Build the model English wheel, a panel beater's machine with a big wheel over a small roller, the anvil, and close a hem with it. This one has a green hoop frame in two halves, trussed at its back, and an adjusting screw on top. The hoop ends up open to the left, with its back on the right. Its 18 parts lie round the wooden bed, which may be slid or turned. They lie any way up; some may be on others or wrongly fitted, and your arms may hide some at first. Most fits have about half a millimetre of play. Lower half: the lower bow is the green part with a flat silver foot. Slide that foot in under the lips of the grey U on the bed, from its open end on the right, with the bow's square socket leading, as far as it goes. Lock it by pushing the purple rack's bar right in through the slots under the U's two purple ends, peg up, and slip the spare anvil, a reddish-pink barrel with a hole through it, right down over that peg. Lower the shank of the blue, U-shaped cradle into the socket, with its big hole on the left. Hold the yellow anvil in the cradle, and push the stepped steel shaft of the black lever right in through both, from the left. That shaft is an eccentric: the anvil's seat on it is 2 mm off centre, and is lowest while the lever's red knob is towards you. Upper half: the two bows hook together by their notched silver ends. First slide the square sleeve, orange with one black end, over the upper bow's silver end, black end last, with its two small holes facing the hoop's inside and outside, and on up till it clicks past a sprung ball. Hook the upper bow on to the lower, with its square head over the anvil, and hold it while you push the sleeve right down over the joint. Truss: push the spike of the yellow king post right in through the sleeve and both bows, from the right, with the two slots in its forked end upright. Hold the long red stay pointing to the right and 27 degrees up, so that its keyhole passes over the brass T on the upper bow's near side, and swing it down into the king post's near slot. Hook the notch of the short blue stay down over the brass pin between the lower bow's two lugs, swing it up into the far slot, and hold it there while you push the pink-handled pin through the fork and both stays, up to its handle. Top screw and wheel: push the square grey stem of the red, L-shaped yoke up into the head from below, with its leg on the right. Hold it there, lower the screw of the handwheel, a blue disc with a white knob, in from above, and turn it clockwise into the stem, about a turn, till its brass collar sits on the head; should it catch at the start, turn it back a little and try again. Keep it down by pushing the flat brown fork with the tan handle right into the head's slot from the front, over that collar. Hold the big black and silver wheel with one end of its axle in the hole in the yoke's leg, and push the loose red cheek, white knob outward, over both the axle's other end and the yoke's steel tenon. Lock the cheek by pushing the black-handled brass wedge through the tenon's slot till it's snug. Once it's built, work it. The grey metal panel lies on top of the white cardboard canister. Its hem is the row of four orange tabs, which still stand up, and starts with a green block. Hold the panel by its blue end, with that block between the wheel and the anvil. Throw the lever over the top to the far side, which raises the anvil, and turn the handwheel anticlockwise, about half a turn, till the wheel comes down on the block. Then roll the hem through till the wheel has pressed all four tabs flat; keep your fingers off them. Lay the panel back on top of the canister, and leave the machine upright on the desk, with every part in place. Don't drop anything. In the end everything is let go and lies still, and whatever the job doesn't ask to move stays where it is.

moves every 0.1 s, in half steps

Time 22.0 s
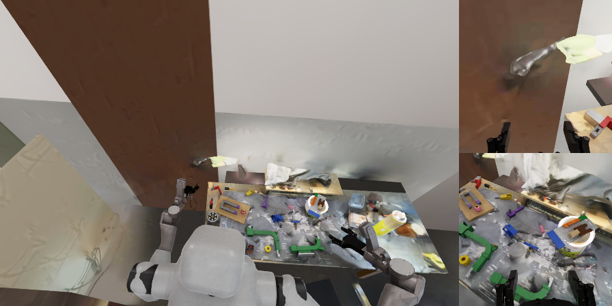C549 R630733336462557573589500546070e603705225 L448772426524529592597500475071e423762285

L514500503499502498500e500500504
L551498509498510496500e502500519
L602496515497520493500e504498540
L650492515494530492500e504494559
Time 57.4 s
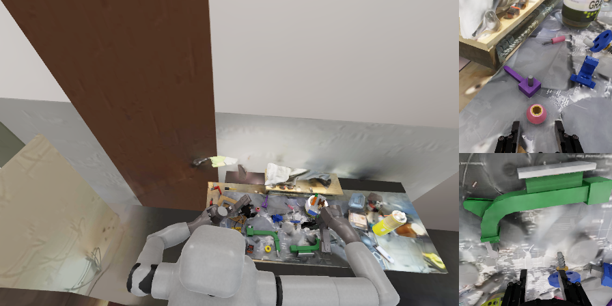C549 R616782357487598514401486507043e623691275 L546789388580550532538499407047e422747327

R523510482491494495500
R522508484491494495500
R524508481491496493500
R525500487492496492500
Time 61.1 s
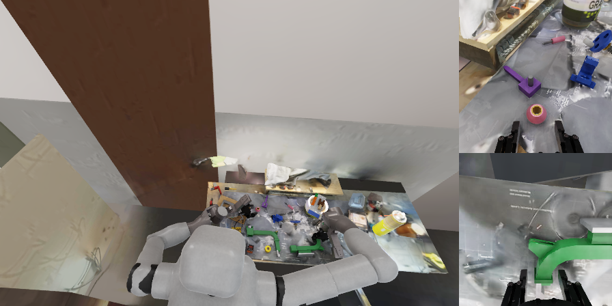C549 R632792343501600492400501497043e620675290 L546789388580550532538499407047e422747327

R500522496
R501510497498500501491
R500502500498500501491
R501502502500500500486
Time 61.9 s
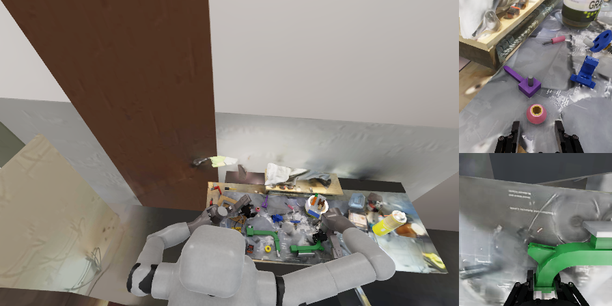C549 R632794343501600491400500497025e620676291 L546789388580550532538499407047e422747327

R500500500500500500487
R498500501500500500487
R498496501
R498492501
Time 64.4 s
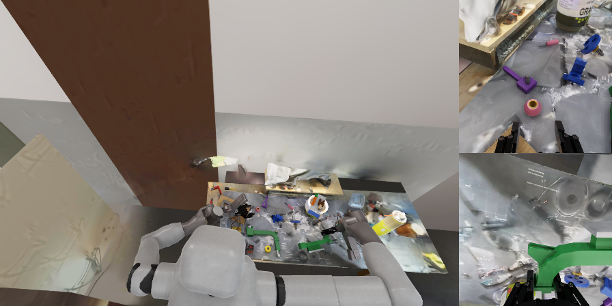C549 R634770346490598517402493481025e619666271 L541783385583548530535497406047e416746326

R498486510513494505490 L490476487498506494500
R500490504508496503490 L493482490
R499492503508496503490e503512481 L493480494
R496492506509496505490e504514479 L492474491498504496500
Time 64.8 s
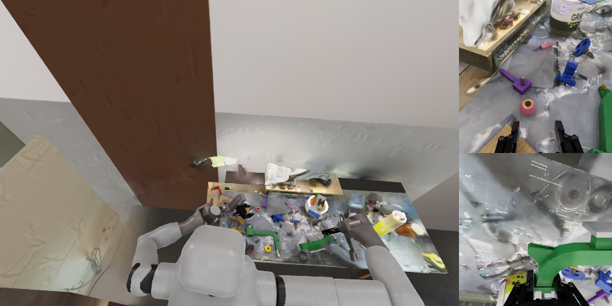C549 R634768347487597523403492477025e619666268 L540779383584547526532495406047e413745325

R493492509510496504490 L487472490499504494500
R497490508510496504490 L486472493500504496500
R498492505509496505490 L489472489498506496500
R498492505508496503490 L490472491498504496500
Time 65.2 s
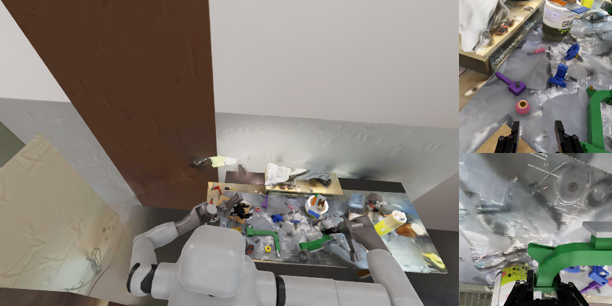C549 R633767349483594528404491473025e619666265 L537774380587544523529493405047e409744325

R498490505508496503490e502510484 L489470494500504496500
R497492503508496503490e504514483 L492476492
R495492509508496503490 L491476495500504496500
R495492509508496503490 L489472494
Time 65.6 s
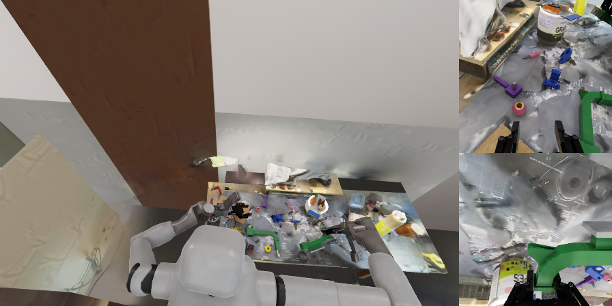C549 R632765350480592533405491469025e619667263 L535770379588542520526492404047e406742324

R494492507510496504490 L485470496498504496500
R493494505509496505490 L488470492498504496500
R493492505509496505490 L487472495501504497500
R495492509510496504490 L488470492501506497500
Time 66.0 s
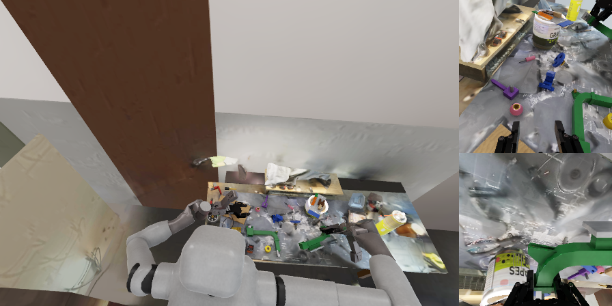C549 R631764351476589538407490465025e619667262 L533765377590541517523490403047e402741324

R498492505508496503490e503512486 L487470495500504496500
R497492503505498502490e503514486 L490476496
R493492509508498503490 L490478496499504498500
R489492511510496504490 L486476493497504497500
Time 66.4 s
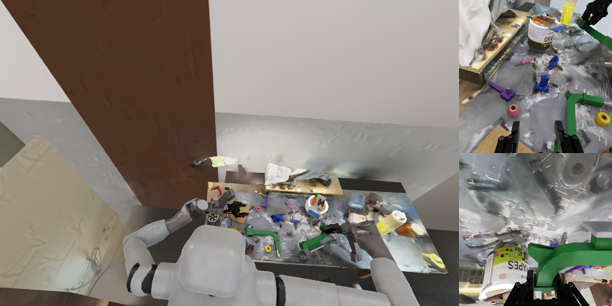C549 R630763352474587542408490462025e619669260 L530761375591539514520488403047e400739324

R489494509509496505490 L482472499498504496500
R488494507509496505490 L483472496
R489492509509496505490 L484470498499504498500
R488492507509496505490 L485470496
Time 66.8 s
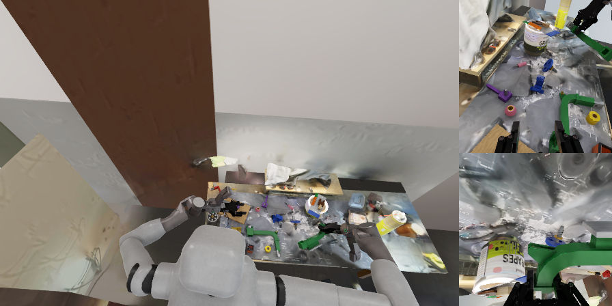C549 R628761353469583546409489459025e619669259 L527756374592538511518486402047e397737323

R489492509510496504490 L484472498499504498500
R492496506508498503490 L488478497
R489494509506498504490e503514492 L484478503499502498500
R485492511509496505490e503516492 L481476502497502497500
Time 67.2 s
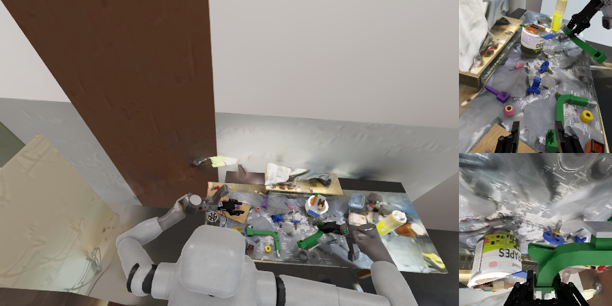C549 R626761355466580550411490456025e619670258 L524752374593537509515484402047e394735323

R481492517510494504490 L479476507497502497500
R480494515510496504490 L478476505496502500500
R478494514509496505490 L479476507496502500500
R481494510509496505490 L479474507497502499500
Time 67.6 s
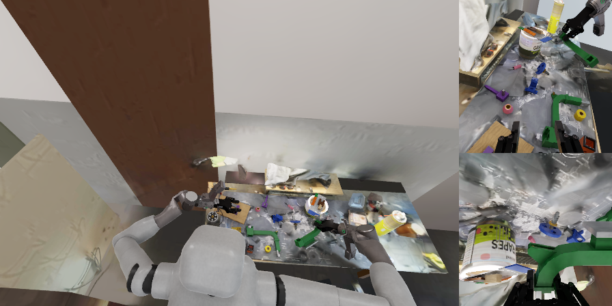C549 R623759357463575554412490453025e619672258 L519747374593536505513481403047e391732323

R479492513510496504490 L479476507497502499500
R485496511506496504490 L483482505
R481496512506496504490 L484488509496500500496
R479494518508498503490 L481490512491500499500
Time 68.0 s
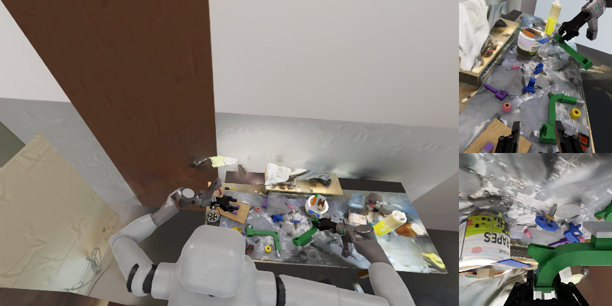C549 R619759360459572557414491450025e620673258 L516744375593536503512477403045e390730323

R474494520509498505490 L479488522491498499500
R472494521509496505490 L477490523491498499500
R473496518508496503490 L478490520491498499500
R473494518510498502490 L479490522492498501500
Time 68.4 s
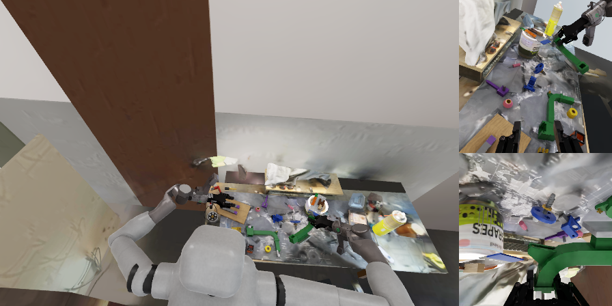C549 R615758363457568560415492448025e620674258 L512743378593536501513470405044e389729323

R471494519510498504490 L478488520492498501500
R478496514506498504490 L484490518494498501500
R478496516503498503490 L486496519494496501500
R476496521505498502490 L486500519491496499500
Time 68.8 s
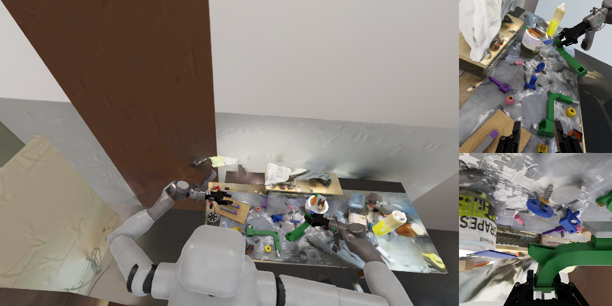C549 R610758366455565562416492447025e620675259 L509742381593536501514464408044e388727324

R473494523507498501490 L487500521491496499500
R474494520505498502490 L488500523491496499500
R472494521505498502490 L490498522491496499500
R473494523507500501490 L489498520491496499500
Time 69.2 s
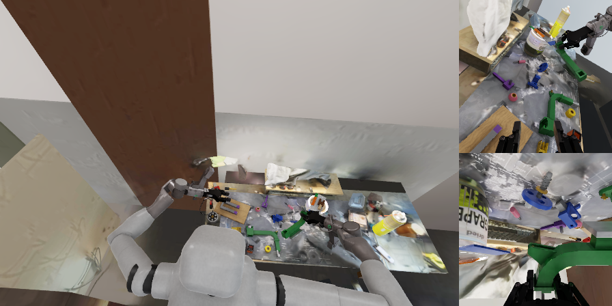C549 R606757370454562564416494446025e621677260 L506743385593536501517458411044e389727325

R472494521 L489498520493498499500
R477494516504498500490 L491498519493498499500
R476494519 L493502518491496499500
R476496521504500500490 L494502518491496499500
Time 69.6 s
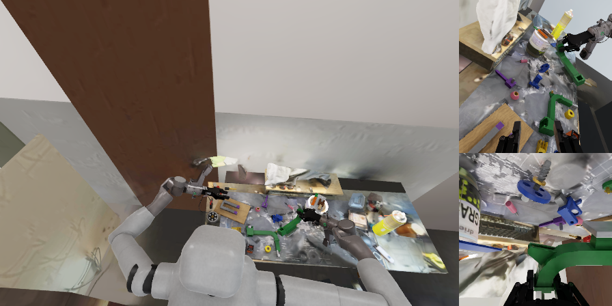C549 R602757373454561565416495446025e621679261 L504743388593536500519453414044e390727326

R473494523 L493502520493496499500
R473494523 L493502520493496499500
R473494524504500500490 L493504520491496499500
R473494523 L493502520491496499500
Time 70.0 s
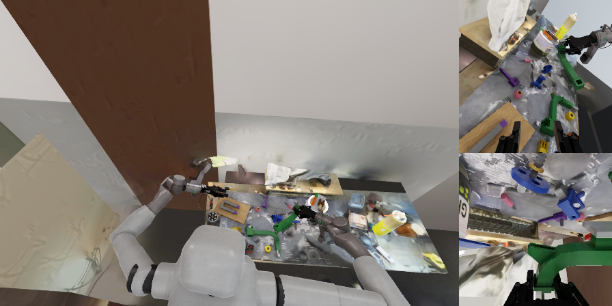C549 R597757377455560566416496446025e622681262 L503745391593536501521447418044e391727327

R472496521504498500490 L493502520491496499500
R476492521 L496502517493496499500
R478494520502500499490 L498502516493496499500
R476494521504502498490 L498504516490496498500
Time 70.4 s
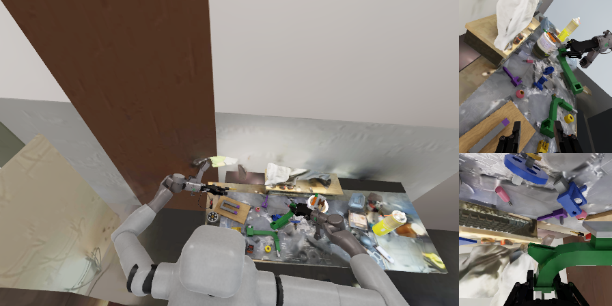C549 R593757381455559567416497446025e623684264 L502746394593536501523442422044e392727328

R473492523 L497506519490496498500
R473494523 L497506519493496499500
R473492524504500498490 L499504518493496499500
R473492524 L498506516490496498500
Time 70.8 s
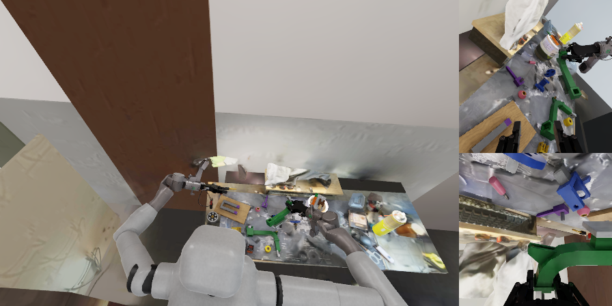C549 R589757385457559568415499447025e623687266 L501748397594535501524437426044e394728329

R473494523504500498490 L499506518490496498500
R478494520 L498504516493496499500e502490510
R476492519502500499490 L503502512495496498500e499488509
R477492523 L500508511496496500500
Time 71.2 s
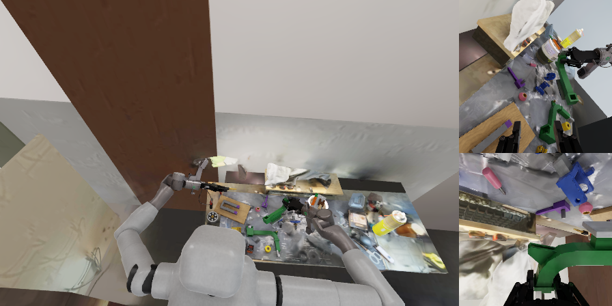C549 R585757389458559569415500448025e623691269 L501749400594533502525433430044e394727330

R473490523504502498490 L502510510494498501500
R475492524 L504508509494498501500
R471492523502500499490 L506506508493498499500
R473492524502502499490 L504506509495496498500
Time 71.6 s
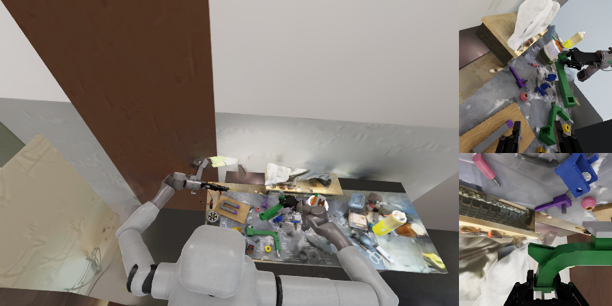C549 R580757393460560570414502449025e623695272 L501750402594533502526430434044e396727331

R473490524504502498490 L504506509495496498500
R476490519 L505506507495498498500
R476490519502500499490 L502504504e498490505
R477492523501502497490 Le493486505
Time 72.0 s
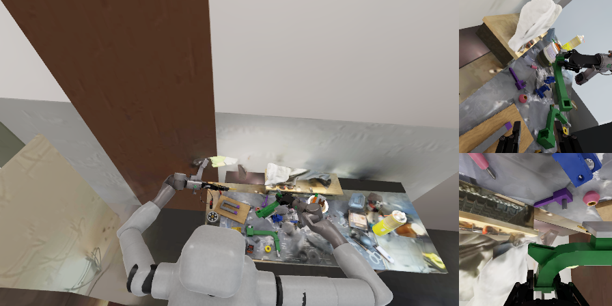C549 R577756396463560570413503451025e623699275 L502751402595532502526427436044e396727332

R473490524
R473488523504500498490
R475490524503502497490
R473490523e492536521
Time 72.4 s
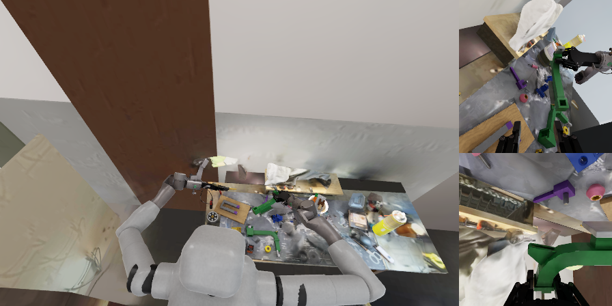C549 R572756401465561571412506452025e622703279 L502751402595532502526428436044e396726332

R471488523504500498490e490536522
R476494519
R477496516501500497490
R476490521501502497490
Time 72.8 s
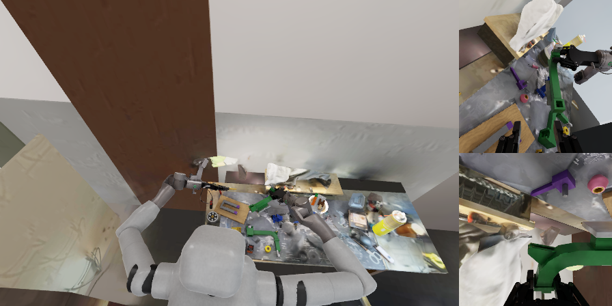C549 R568755404467561572412508453025e620709283 L502751403595532503526428436044e396726332

R473488523503502497490 Le495488504
R472490521 Le495488504
R471492519502502499490
R474492520501502497490
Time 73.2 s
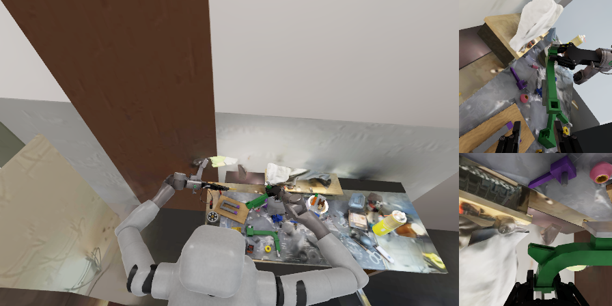C549 R563755408470562572412510454025e618713288 L502751403595532503526428436044e395725332

R472490521
R478490520504500498490
R479490518503502497490
R476492515
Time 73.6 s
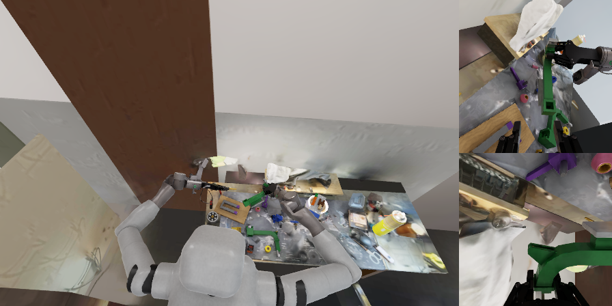C549 R559754411472562573411513455025e616716293 L502751403595532503526428436044e395725332

R468490516504500498490
R470490517
R472490516501500497490
R473490518
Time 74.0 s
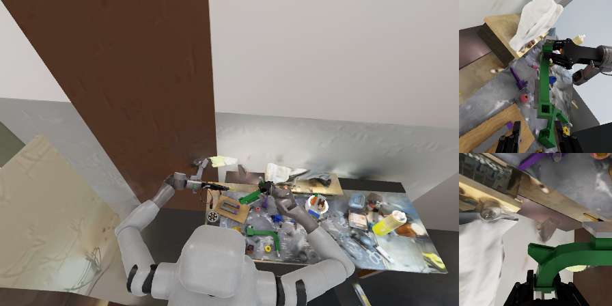C549 R554753414473562574411514456025e613719298 L502751403595532503526428436044e395725332

R470488517503500497490
R476490515
R474490511 Le495490504
R474490511501500497490 Le495490504
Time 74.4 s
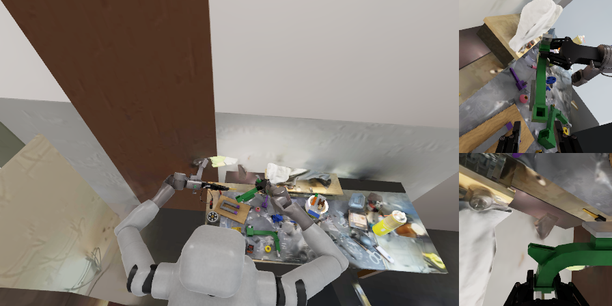C549 R549752416475563574412517456025e610721303 L502751403595532503526428436044e395724333

R469490509
R467488510504498498490e492492523
R467490510e494486522
R470488511503498497490
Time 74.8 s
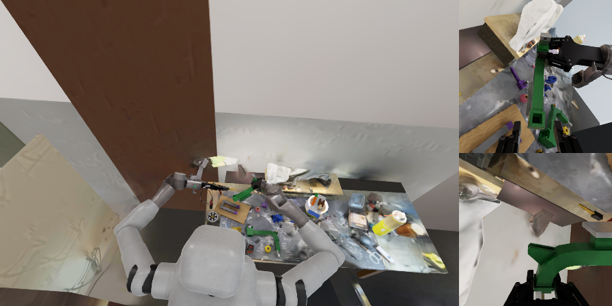C549 R543751418476562574412518456025e607720307 L502751403595532503526428436044e395723333

R470488511
R473490509501498497490
R474492505499496498490
R471490504499496498490
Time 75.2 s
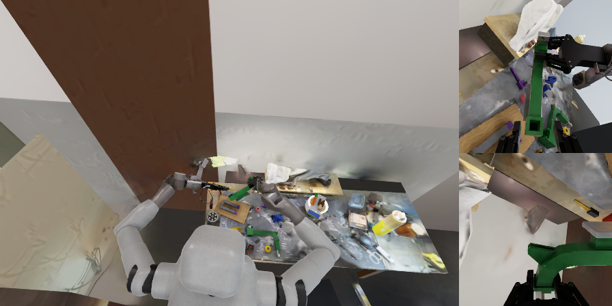C549 R538750419475563574413520454025e605720311 L502751403595532503526428436044e395723333

R471490504498496496490e493480525
R471490504e495474524
R476488506501496497490
R477490503499496498490
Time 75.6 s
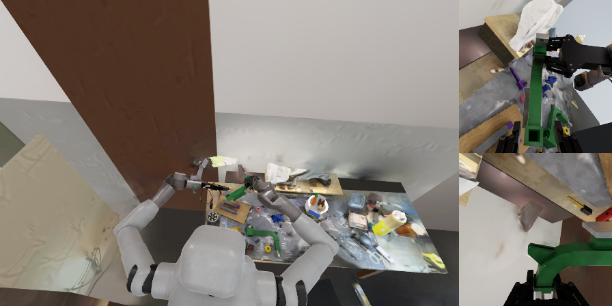C549 R533749419475565572415521452025e603717315 L502751403595532503526428436044e395723333

R479494502499496498490
R482494503499498498490e496480517
R484494503499498498490e498474516
R486490504
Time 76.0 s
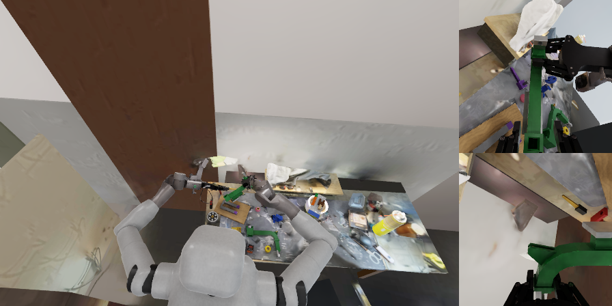C549 R530749419474566571416521450025e602715318 L502751403595532503526428436044e395723333

R488490503499498498490
R490494502
R489494505500498500490e500476511
R488498503497498499490e501470513
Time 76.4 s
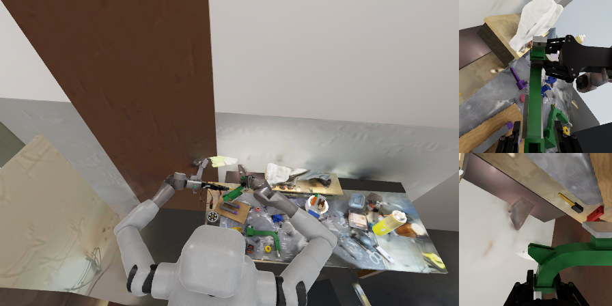C549 R527749419474567569417521448025e602713320 L502751403595532503526428436044e395723333

R494494502497498497490
R493492503497498497490
R488496503
R486496502497496499490e497474512
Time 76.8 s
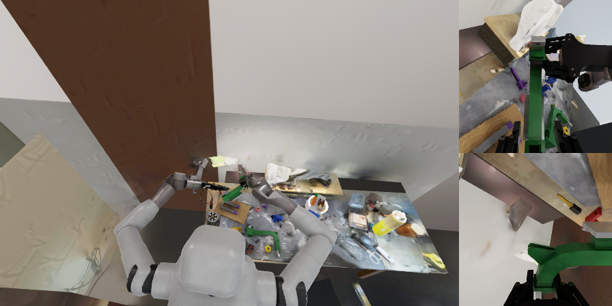C549 R526749419474570567418521446025e601710322 L502751403595532503526428436044e395723333

R487496501e499466513
R493492505498498496490
R493494505497498497490
R488496503497496499490
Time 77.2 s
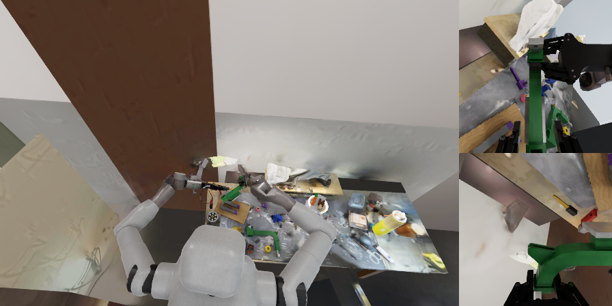C549 R524749419474572564420520444025e600705324 L502751403595532503526428436044e395723333

R490496502e498474510
R496496502e501476506
R502494504 Le497492503
R502494504 Le497492503
